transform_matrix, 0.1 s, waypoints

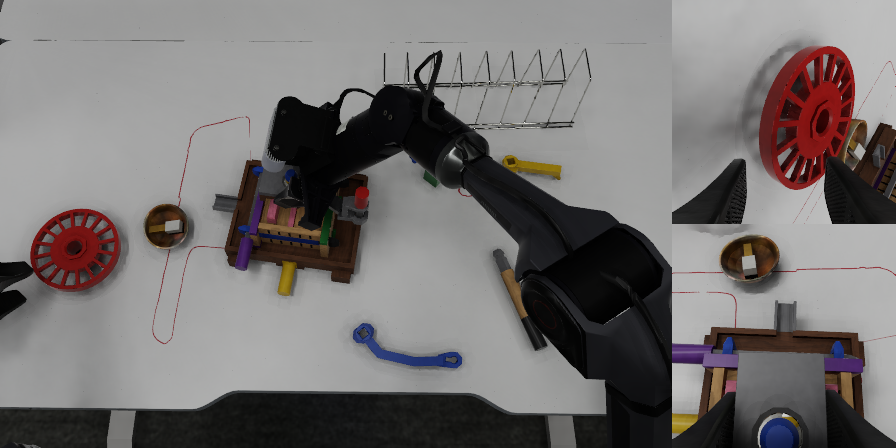R 383 65 126, 8 62 -78, 99 -12 1, 44. L 260 415 65, 57 -47 -67, 53 -41 74, 41. Camera -7 -10 853, 42 1 -91, 2 -100 -1
right matrix: 0.093 0.992 0.080 0.383 0.779 -0.123 0.615 0.065 0.621 0.005 -0.784 0.126; gripper: 0.044
left matrix: 0.627 0.528 0.573 0.260 0.779 -0.414 -0.471 0.415 -0.012 0.742 -0.670 0.065; gripper: 0.041

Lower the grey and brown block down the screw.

right matrix: 0.108 0.991 0.073 0.384 0.790 -0.130 0.599 0.063 0.603 -0.007 -0.798 0.102; gripper: 0.000
left matrix: 0.627 0.527 0.574 0.260 0.779 -0.412 -0.472 0.415 -0.012 0.743 -0.669 0.065; gripper: 0.042
